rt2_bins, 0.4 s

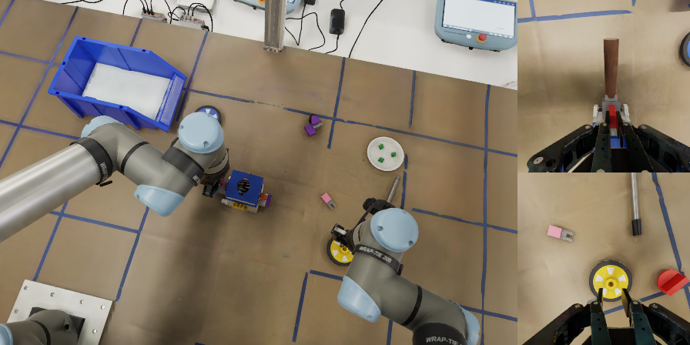R 389 -334 83, 0 0 -100, -36 -93 0, 32. L 480 34 122, 1 0 -100, 100 -6 1, 11. Camera 256 -122 972, 30 7 -95, 22 -98 0

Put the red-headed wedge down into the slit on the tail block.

0 128 128 128 128 128 128 162 129 128 125 128 128 128 255
